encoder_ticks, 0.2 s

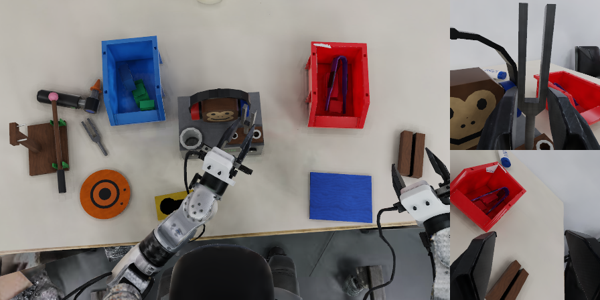R joints 34 -62 -44 -14 35 -5 27, 259 -329 182, 95 16 -26, 29 -73 61, 56. L joints -31 16 -36 -14 -20 8 19, 339 -42 159, 85 -50 15, -50 -86 1, 23. Camera 89 -1 922, 26 0 -97, -2 -100 0
2435,1345,1542,1883,2450,1992,2359,56,1695,2232,1640,1892,1818,2135,2268,23

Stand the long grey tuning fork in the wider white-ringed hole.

2435,1345,1542,1883,2450,1992,2359,56,1672,2168,1603,1955,1869,2116,2311,11
